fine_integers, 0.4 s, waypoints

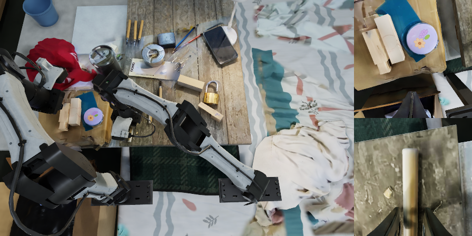R 237 195 19, -27 2 -96, 16 99 -2, 23. L 249 376 205, 15 -6 -99, -26 -96 1, 0. Camera -14 23 824, 33 0 -95, -2 -100 -1
23679,19522,1942,-2351,-28618,31,2251,24880,37602,20453,30698,-4115,2422,0

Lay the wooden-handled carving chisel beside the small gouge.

24689,19115,6250,-3097,-29151,-1039,2986,24891,37591,20452,30688,-4120,2446,0
